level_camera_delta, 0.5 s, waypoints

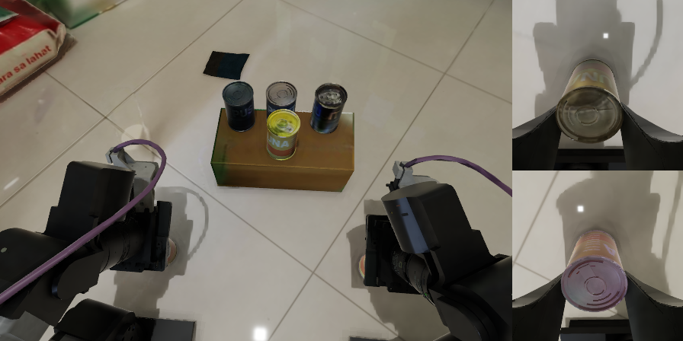R 188 511 81, 4 90 43, 100 0 -8, 53. L -199 513 110, 4 91 42, 100 0 -8, 52. Camera 577, -3 90 44, 100 4 0

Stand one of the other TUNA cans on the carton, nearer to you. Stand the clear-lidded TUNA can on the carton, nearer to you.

R492382522501500501487 L510387518501499501488
